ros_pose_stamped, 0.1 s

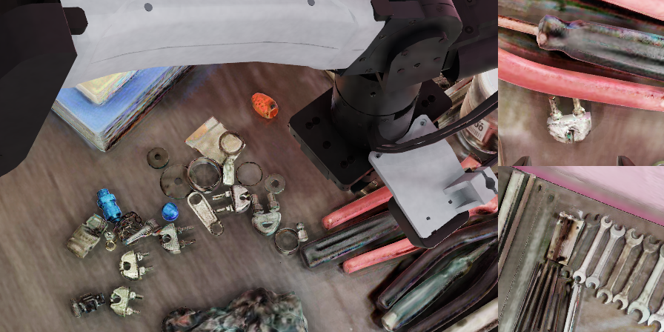R 277 -283 317, 46 -1 -89, -2 -100 0, 98. L 355 9 53, 2 0 -100, -97 22 -2, 34. Camera 53 -134 819, 29 25 -92, 63 -78 -1
right_pose: {position: {x: 0.2768, y: -0.2832, z: 0.3167}, orientation: {x: 0.972, y: -0.007, z: 0.236, w: 0.002}}
right_gripper: {position: 0.0982}
left_pose: {position: {x: 0.3546, y: 0.0087, z: 0.0533}, orientation: {x: -0.624, y: 0.782, z: -0.005, w: 0.006}}
left_gripper: {position: 0.0345}

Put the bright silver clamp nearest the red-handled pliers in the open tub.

right_pose: {position: {x: 0.2768, y: -0.2832, z: 0.3168}, orientation: {x: 0.972, y: -0.007, z: 0.236, w: 0.002}}
left_pose: {position: {x: 0.3590, y: 0.0110, z: 0.0434}, orientation: {x: -0.627, y: 0.779, z: 0.005, w: 0.002}}
left_gripper: {position: 0.0335}
